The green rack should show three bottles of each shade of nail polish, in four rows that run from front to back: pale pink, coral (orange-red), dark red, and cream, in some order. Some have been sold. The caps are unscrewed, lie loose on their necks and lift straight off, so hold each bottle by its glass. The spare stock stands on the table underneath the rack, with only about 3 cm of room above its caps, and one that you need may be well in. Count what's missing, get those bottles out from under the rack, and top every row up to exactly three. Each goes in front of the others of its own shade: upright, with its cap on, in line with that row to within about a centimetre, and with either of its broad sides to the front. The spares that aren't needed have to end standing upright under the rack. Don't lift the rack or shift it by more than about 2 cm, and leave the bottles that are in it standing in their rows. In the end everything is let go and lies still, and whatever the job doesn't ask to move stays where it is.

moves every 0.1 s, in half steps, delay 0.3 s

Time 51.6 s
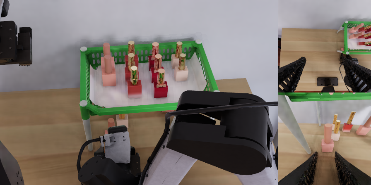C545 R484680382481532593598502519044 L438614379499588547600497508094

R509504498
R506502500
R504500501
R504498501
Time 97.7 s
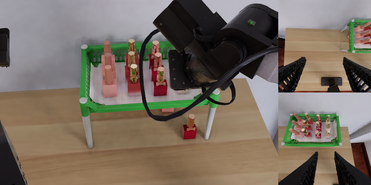C545 R524622381494575566600500509042 L429614378499588547600497508094

done
